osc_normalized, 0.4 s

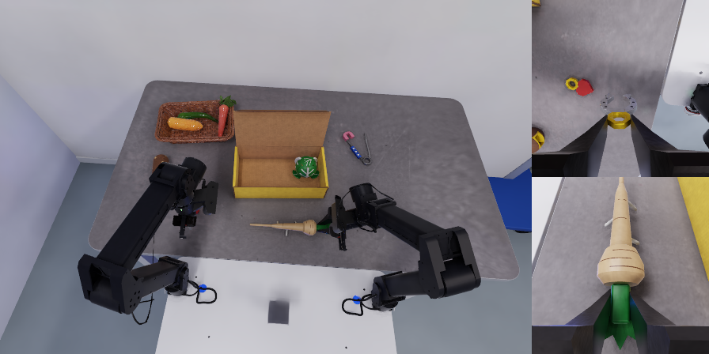R 203 -124 33, 0 68 -74, 100 4 4, 19. L 171 281 127, 3 9 -100, -100 -6 -4, 24. Camera -160 45 957, 50 2 -86, 7 -100 2

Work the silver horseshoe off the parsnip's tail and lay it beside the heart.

[-0.001, -0.001, 0.000, 0.000, 0.000, 0.000, 1.00, -0.004, 0.147, -0.160, 0.442, 0.034, -0.024, 1.00]
